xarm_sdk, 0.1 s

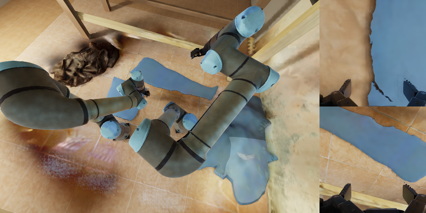R 368 -331 431, 49 -2 -87, 0 100 -2, 88. L 321 69 36, 0 0 -100, 35 94 0, 88. Camera -79 -10 871, 31 -9 -95, -11 -99 6
right.set_servo_cartesian([367.8, -331.4, 431.4, -178.5, 29.2, -179.1])
right.set_gripper_position(850)
left.set_servo_cartesian([321.0, 68.9, 35.7, -179.9, 0.1, 159.7])
left.set_gripper_position(850)

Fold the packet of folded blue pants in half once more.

left.set_gripper_position(807)
